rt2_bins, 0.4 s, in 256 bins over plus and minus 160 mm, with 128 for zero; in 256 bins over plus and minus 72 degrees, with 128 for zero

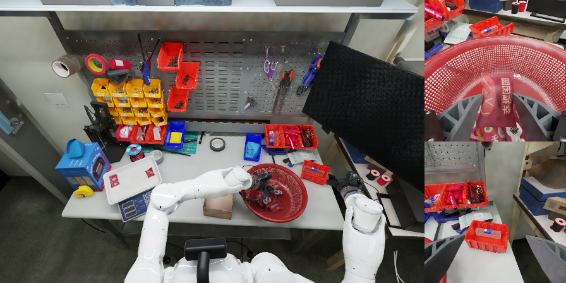R 397 -638 260, 84 -28 -47, -32 -95 0, 77. L 437 -351 124, 24 -73 -64, -95 -31 0, 37. Camera -126 -18 1120, 67 -3 -74, -6 -100 -2

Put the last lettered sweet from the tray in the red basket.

0 128 128 128 128 128 128 0 133 106 76 128 128 126 255
